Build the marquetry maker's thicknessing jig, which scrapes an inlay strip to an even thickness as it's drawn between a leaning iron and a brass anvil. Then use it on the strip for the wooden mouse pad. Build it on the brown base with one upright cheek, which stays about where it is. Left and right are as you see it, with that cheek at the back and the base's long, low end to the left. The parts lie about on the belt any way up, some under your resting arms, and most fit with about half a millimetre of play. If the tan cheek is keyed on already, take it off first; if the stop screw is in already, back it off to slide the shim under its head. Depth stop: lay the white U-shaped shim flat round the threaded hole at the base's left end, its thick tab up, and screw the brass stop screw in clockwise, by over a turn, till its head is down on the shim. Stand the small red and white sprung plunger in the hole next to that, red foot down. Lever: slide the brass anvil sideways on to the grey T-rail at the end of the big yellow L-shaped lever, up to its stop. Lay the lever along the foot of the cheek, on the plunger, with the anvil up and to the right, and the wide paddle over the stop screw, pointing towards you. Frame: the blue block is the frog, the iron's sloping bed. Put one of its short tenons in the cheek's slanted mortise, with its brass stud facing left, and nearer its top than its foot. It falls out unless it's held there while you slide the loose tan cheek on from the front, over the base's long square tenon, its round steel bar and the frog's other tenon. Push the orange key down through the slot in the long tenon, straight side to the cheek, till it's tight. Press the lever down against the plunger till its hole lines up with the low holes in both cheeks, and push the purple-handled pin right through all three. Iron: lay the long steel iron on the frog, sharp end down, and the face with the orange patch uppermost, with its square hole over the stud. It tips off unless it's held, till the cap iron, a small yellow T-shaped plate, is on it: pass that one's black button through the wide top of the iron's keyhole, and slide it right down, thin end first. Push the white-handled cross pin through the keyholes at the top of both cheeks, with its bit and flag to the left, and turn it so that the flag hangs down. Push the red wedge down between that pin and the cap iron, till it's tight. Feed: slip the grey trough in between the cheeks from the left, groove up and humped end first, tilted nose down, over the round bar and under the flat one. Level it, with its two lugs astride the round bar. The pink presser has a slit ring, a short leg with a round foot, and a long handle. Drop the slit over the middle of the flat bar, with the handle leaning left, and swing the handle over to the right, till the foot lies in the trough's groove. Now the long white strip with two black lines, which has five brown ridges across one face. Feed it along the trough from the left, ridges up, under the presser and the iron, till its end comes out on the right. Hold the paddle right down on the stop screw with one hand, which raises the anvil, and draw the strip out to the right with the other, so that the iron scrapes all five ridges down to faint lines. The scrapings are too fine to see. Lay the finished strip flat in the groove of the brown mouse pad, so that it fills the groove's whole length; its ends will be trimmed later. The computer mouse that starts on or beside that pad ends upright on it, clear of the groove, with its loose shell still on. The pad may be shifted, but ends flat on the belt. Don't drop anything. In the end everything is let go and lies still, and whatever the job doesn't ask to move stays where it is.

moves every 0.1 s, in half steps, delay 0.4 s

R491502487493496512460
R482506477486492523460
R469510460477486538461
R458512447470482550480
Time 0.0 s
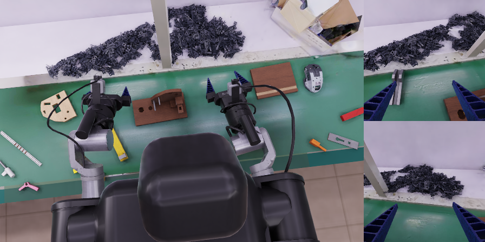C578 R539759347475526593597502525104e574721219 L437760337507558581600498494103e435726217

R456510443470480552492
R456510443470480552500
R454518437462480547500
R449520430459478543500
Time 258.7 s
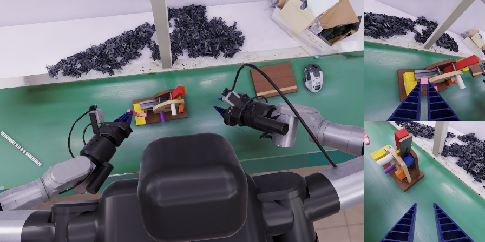C578 R533758319436564543555499583033e618666261 L458750313537545581583444493012e382684227

L510540507498494496490e539534481
L504528502
L502514504
L500508502
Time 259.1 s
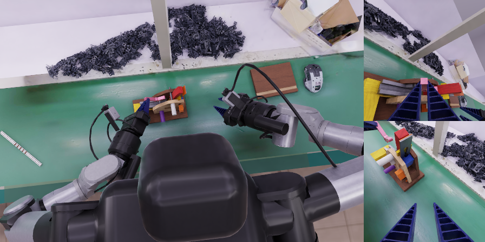C578 R533758319436564543555499583033e618666261 L472750322528531591562422507012e397708224

hold
hold
hold
hold
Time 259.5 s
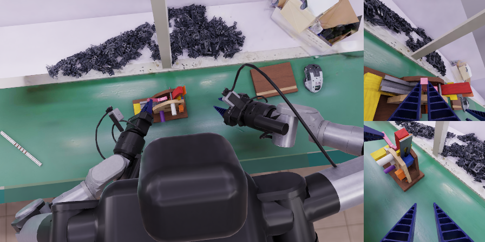C578 R533758319436564543555499583033e618666261 L473756323526531591561421509012e402712221

L502502504500502500490
L502504504500504498490
L500504504
L498506504
L498506502
hold
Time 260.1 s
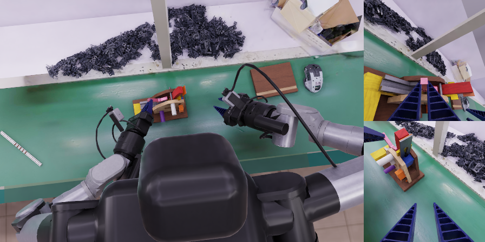C578 R533758319436564543555499583033e618666261 L473756323527531591561421509012e402712221

L500502502
L502504500
hold
L500504498
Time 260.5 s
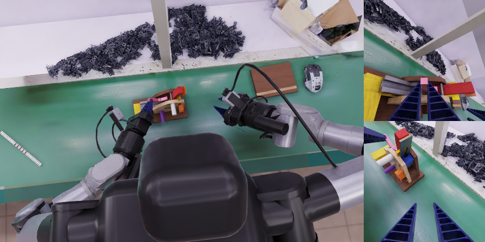C578 R533758319436564543555499583033e618666261 L473757323528531591561421508012e402712221

L500504498
L498504500
L498504502
L500504502
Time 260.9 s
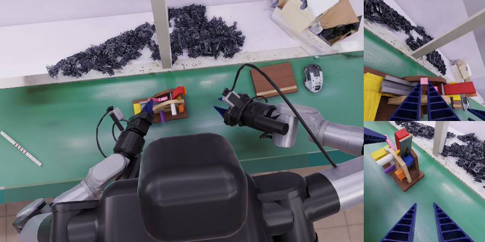C578 R533758319436564543555499583033e618666261 L473758323528531591561421508012e402713221

hold
L500502500
L500502500
L498504500
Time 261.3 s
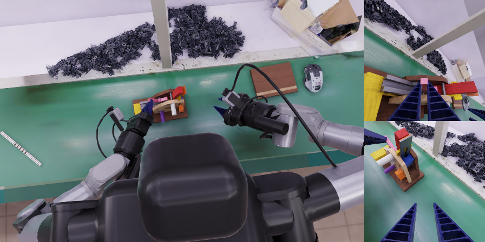C578 R533758319436564543555499583033e618666261 L473759323528531591561421508012e403713221

L498504500
L500506500
L500504500
hold
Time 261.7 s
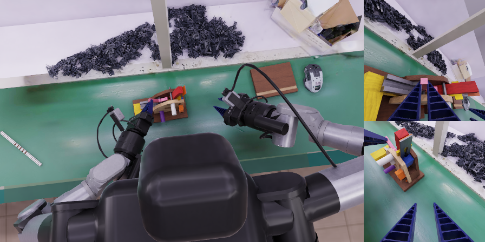C578 R533758319436564543555499583033e618666261 L473759323528531591561421508012e403713221

hold
hold
L500500500500500504490
L502498500499500508490
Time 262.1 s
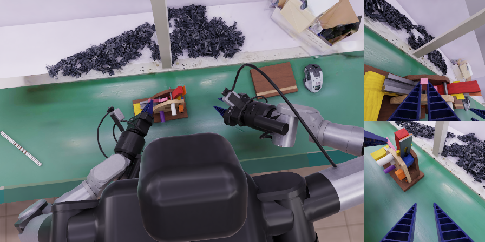C578 R533758319436564543555499583033e618666261 L473760323528531591561421508012e403713221

L504496500497500514490
L504494500497500518490
L504494500499500518490
L506496500499500518490
L506496500497500518490
L506496500497500518490
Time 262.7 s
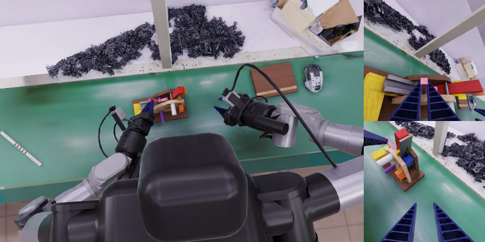C578 R533758319436564543555499583033e618666261 L474760324525534590567426509012e403713223

L506496500497500518490
L506496500497500518490
L506496500497500518490
L506496500497500518490
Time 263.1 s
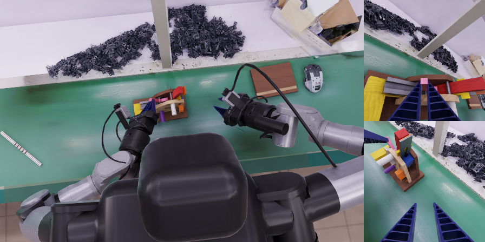C578 R533758319436564543555499583033e618666261 L475759324520539590576436510012e404714228

L506496500497500518490
L508498501497500518490
L508498501497500518490
L506496500497500518490
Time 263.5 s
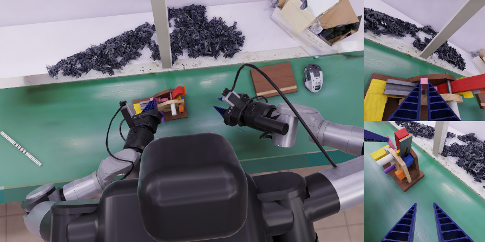C578 R533758319436564543555499583033e618666261 L476758324515543589584447512012e406715232

L506498500497500518490
L508498501497500518490e529514510
L508498501497500520490e531514508
L506498500497500518490
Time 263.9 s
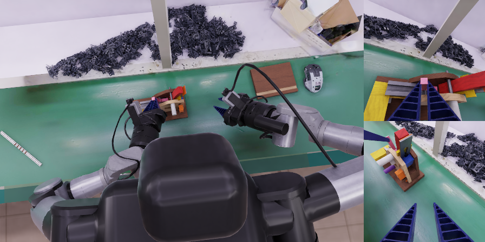C578 R533758319436564543555499583033e618666261 L477757324508547588591459513012e410717236

L506498502497500518490
L508498503497500518490
L508500503497500518490
L508500501499500520490
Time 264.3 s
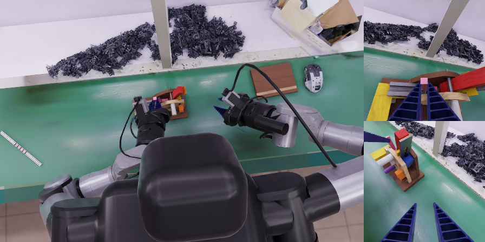C578 R533758319436564543555499583033e618666261 L478757324502549587595473514012e416719239

L508500501499500520490
L508500501497502518490
L506500502497502518490
L506500502497500520490
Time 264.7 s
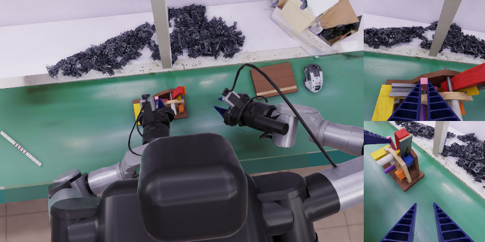C578 R533758319436564543555499583033e618666261 L480757324495551586598486514012e422721242

L506500500497500520490e536508505
L508500501497500518490e536508501
L504502500497498514490
L502500502499500512490
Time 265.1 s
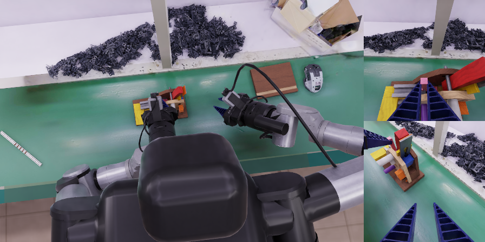C578 R533758319436564543555499583033e618666261 L481757325488552585599500514012e428722245

L502500502499500508490
hold
L502500500500500504490
Le507504488
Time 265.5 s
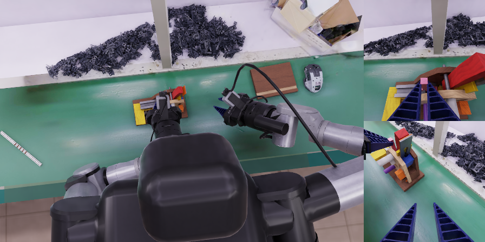C578 R533758319436564543555499583033e618666261 L482757325482552584598512514012e434723246

Le505504488
hold
hold
hold
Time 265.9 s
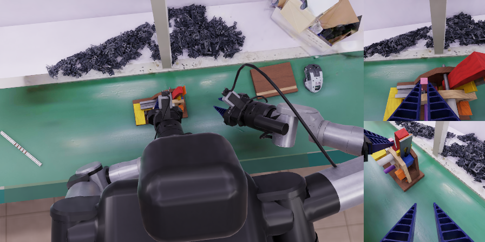C578 R533758319436564543555499583033e618666261 L482757325480551584598515514012e436723247

R522498506500508500540 L500500500500500500514
R543496511500514500540 L500500500500500500506
R577496518498522500540 L502486496
R597494523496528500523 L507472490
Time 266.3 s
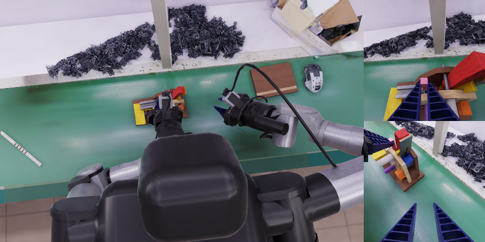C578 R533758319436564543555499583033e618666260 L482757325480551584598515514012e436723246

R608500526496530496510 L493462487
R605500524498528496500 L475462486498500496500e484506475
R605506524498526498500 L436484473489490491508e470508450
R607510524498524498500 L411504459483482485508
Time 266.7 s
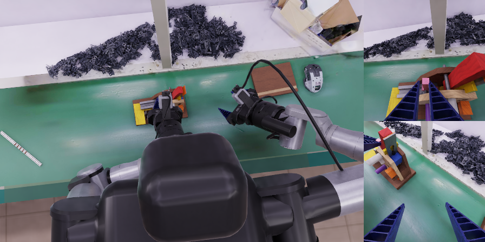C578 R543757322441564550565501576082e620664255 L482756324479551583598516515018e436724245

R609512524498524498500 L401516455481480483500
R607512524498526498500 L403518457479480482500
R607514524498526496500 L401518457479480482500e467498423
R605516524498524498500 L401516459483480485500e474496416
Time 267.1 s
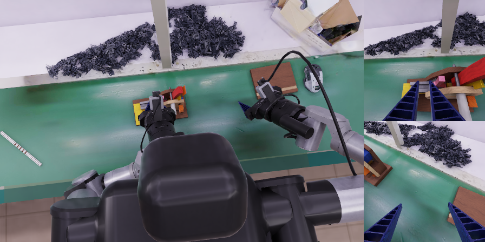C578 R565757327453565559579501562088e622661248 L474751320478557580598513518023e432724240

R605520524498524498500 L399522453483480485500
R605524524498524498500 L401520457483484487500
R601524523498524500500 L399516459485484487500
R601526523496524498500 L399516461485482487500e466474441
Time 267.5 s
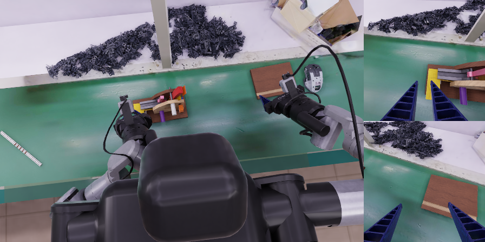C578 R586760332465567566589501546088e623660245 L453755311476571566595505530025e422723227

R601528523496524498500 L399516459485482489500e474474446
R598530525498526498500 L399518457485482489500
R599536523498528498500 L397518456485484489500
R597538523498528498500 L395520456483482489500
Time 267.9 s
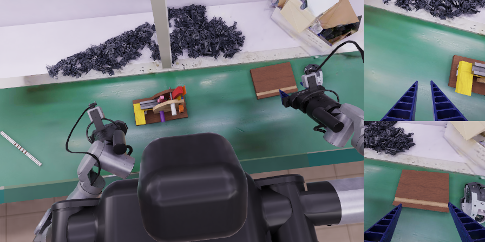C578 R607765336477568569595501530088e622663247 L433760301477581553591499541025e413718215

R579528518498522498500 L393520456483482491500
R559520514500516498500 L395520458485484489500
R537514511500510498500 L395520456483482489500
R524510506498506498500 L395520456483480489500
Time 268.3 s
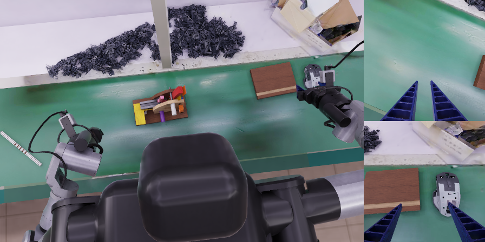C578 R628772341492570571599501511088e621668252 L413765292480589540586496551025e406712206

R514502505 L397522456481482487500
R508502503 L397522454479480486500
L399520457479478486500
L401520457479478484500
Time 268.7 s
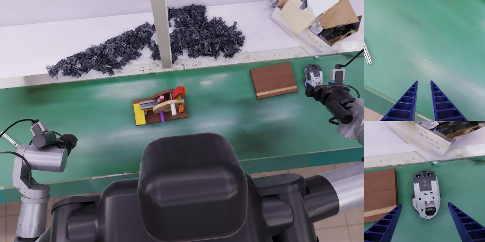C578 R638776343500571571600500500088e618673256 L393769284485595527579495562025e399705203

L420516466483482487500
L441510478489486491500
L463506485492492493500
L475504490494494496500
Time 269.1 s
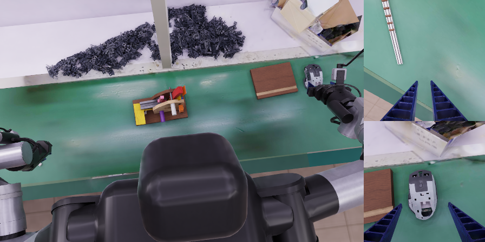C578 R640777344501571570600499499088e618674257 L372774274493599510569497572025e393701207

L486502497
L494500500e490486505
Le490488501
L498500496
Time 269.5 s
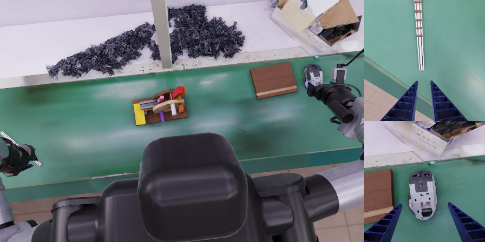C578 R640777344501571571600499499088e618674257 L361776269499600502562499578025e389698213

hold
hold
hold
hold
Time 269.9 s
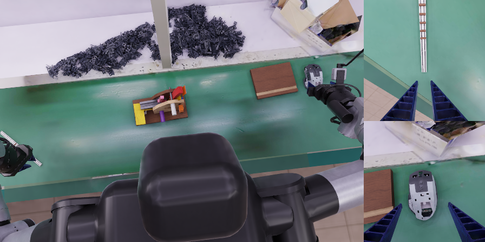C578 R640777344501571571600499499088e618674257 L359776269500600501562499579025e388696214

R497518510500502502500 L500522500
R495534516 L500538502
R495532514 L502534500
R503524510 L502526502
R501520510 L500524502498500500500
R499518508 L502522502
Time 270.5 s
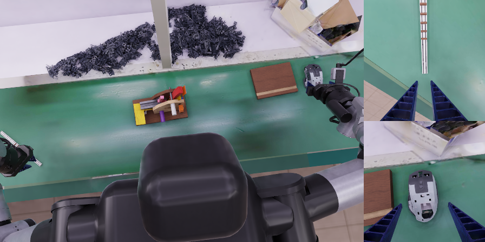C578 R639779345501571570600501499088e617676259 L359779269499600501562499579025e388697214

R501514508 L500518504
R502512506 L502516502
R502512506 L500514502
R502508502 L500508502
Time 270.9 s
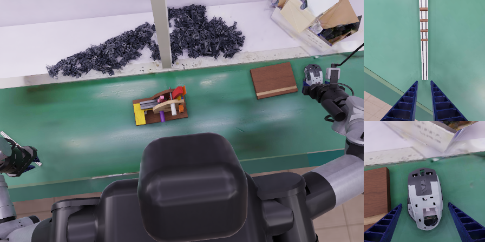C578 R639785347501571570600501499088e613683262 L359785268500600500562500579025e390699216

R502508502 L500508502
R502510504 L502512502
R500508504 L502510502
R504500502500500500460 L500504502500500498474
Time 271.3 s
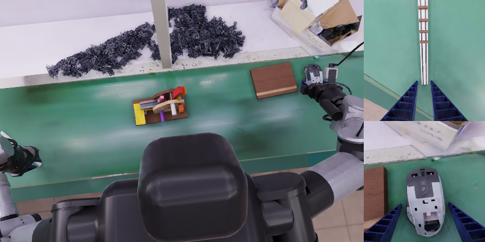C578 R638787349501571570600501499088e610686264 L359788269500600500562500579025e390700217

R502500500500500500460 L500502502500500500474
R500500500500500500460 L502502502500500500488
R500500500500500500460 L504502502500502500489
R500500500500500500460 L504500502500502500489
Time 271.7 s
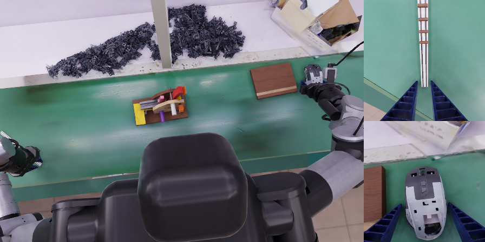C578 R638789349501571570600501499081e608688265 L359789268500600500562500579019e391701218

L504502502500502500489
L502502502
hold
hold
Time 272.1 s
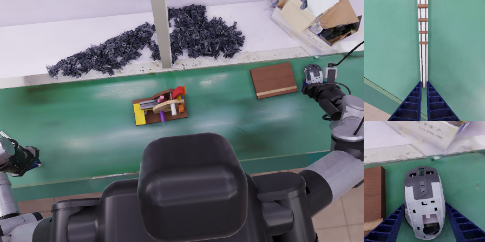C578 R639789349501571570600501499075e608689265 L359789268500600500562500579011e391700218

hold
R500492500 L502492502
R500482500 L502484502
R502474500 L500478502
R502476498 L498478502
R500478498 L498478502
R502476498 L500478502
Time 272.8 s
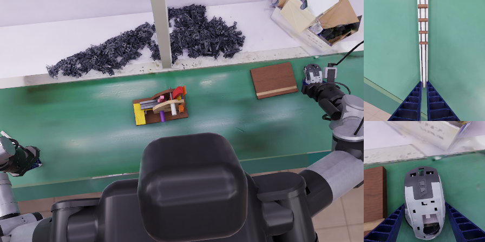C578 R638788349500571570600501499075e609687265 L360789269500600500562500578011e390700218

R502484500 L500486502
R502494500 L500496502
hold
R504498498
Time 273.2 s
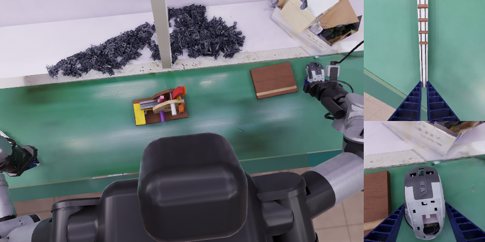C578 R638783349500571570600501499075e612682264 L360785269500600500562500578011e389699217

R504498498
hold
hold
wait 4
R486500503500512500490 L498472500
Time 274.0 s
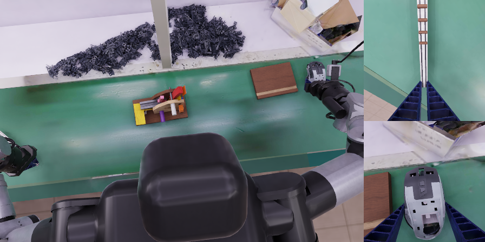C578 R638782349500571570600501499075e614680263 L360784269500600500562500578011e389698216

R472500504500526500490 L498444500
R454502505502528502490 L501458508502508500490
R454500505502526502490 L509486511502516500490
R454502505500526502490 L519496513500526500490
R456500505500528502490 L525494520498534500490
R456502505502528502490 L526492526498536500490
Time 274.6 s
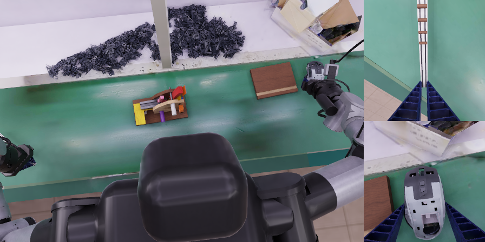C578 R636782350510571570599499486075e615680260 L360777269500600500563500578011e388696215

R457502507502528502490 L526490526500538500490
R458502505500528502490 L526490524500538500490
R457498509502526502490 L526492524500536500490
R455498509502526502490 L528492526500536500490e489484517
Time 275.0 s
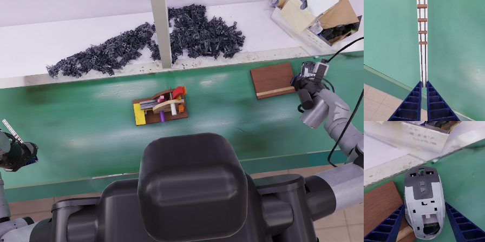C578 R628782350525571566594499466075e614685256 L363776272500600499577500564011e387695216

R457498507500528502490 L530490526500538500490e487482519
R457498511502526500490 L528490528500538500490
R457498511502526500490 L532490530500538500490
R459500507500528502490 L532490530498538500490
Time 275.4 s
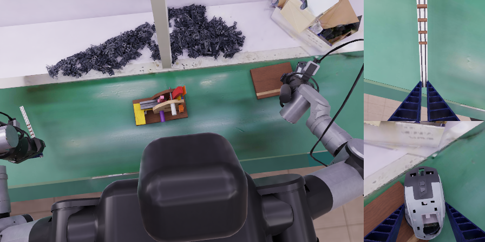C578 R621782350538571559584500446075e610691258 L369774277500600499591500541011e386694219

R463498509502528500490 L532490530498538500490
R463498507502528500490e444532532 L532488532500536500490
R462500505500528500490 L532488532500536500490
R461500507500530500490 L532490530500538502490e494484528
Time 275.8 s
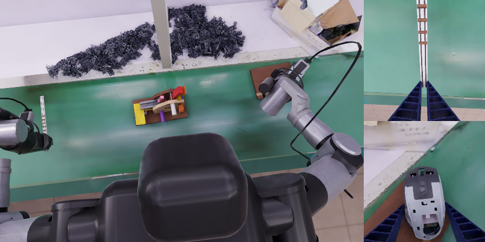C578 R613782351549571550572500430075e602698264 L375772282500600499599500514011e385692223

R461498507500528500490 L532490530500538502490e492482529
R461498507500528500490 L534490531500538500490
R464498505500528500490 L534488531500536500490
R478498504502516500490 L532488530500536500490
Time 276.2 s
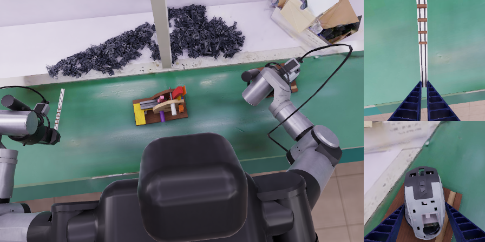C578 R606782352559571539555500417075e591704271 L382770288499600498599500487011e384691228

R496498504 L534490533500538500490
L534490531500536500490
L534490531500536500490e502486534
L532490530500538500490e501484536
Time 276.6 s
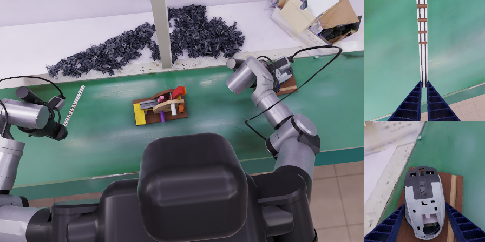C578 R599782353565571527538500408075e579705279 L389768294498600498592501460011e384689234

L530488530500538500490
L530490528500536500490
L530492526498536500490
L528492524498536500490
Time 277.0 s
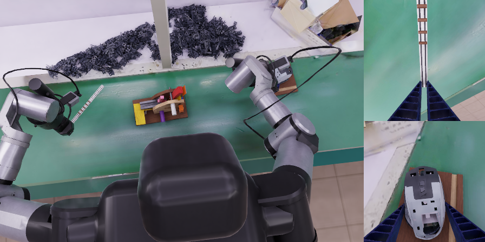C578 R599782353565571527537500407075e578705279 L396766299498600498577500437011e385689241

L526492524500536500490e504484528
L524492524500536502490e502482528
L522490524500536502490
L526494524500536500490
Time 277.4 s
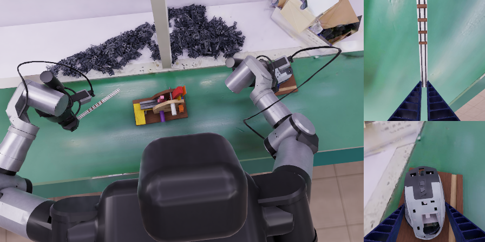C578 R599782353565571527537501407075e577705279 L402764305498600498557500418011e386688247

L526496524500536500490
L515498515500520500490
L509508509500508500490e501488514
L510516505498506500490e503490514
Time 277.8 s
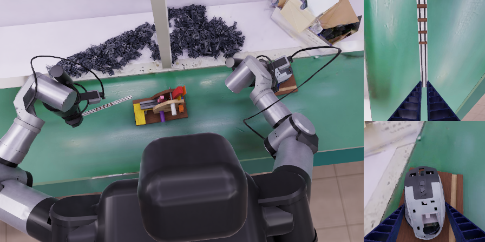C578 R599782353565571527537501407075e577705279 L407762309497600499532500405011e387685252

L508516505498506502490
L508514507500506500490
L504508504
L502506502
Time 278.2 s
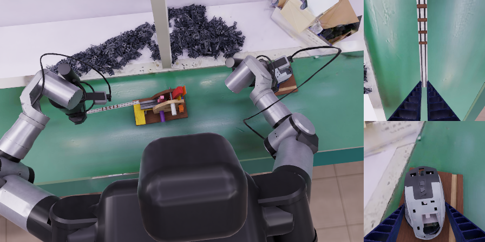C578 R599782353565571527537501407075e577705279 L411763312497600499519499402011e389685255

L504512500e502494506
L504514500e501494508
L498508502
L500504502
